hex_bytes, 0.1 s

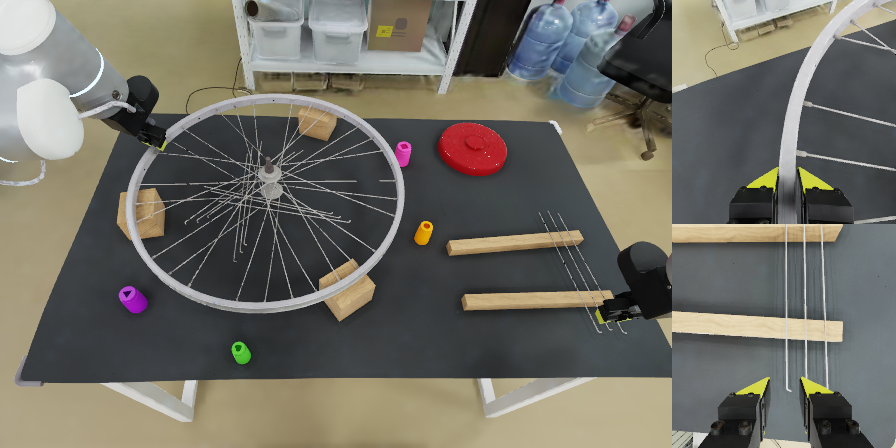R 517 649 252, -1 99 11, 99 0 11, 25. L -380 639 642, 13 94 32, 93 0 -38, 14. Camera 722, 3 83 56, 100 -4 0

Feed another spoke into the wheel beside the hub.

7F4813809800800800B30800800800800800800FFF
